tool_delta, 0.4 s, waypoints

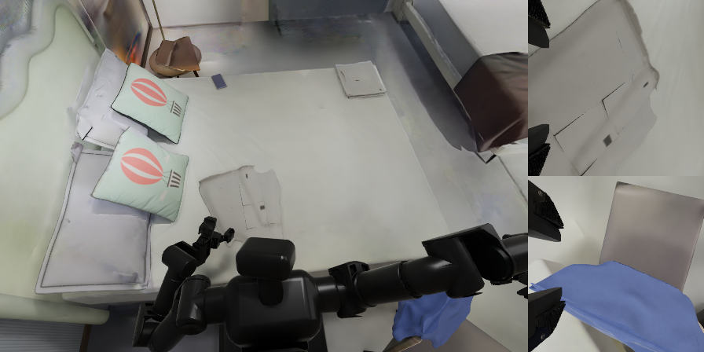R 752 930 131, 8 99 -7, -88 10 46, 55. L -220 1236 459, 21 67 72, 96 1 -29, 82. Camera 1394, -1 86 51, 100 2 0

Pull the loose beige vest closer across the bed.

R472543493489487506501 L497503511497498504500
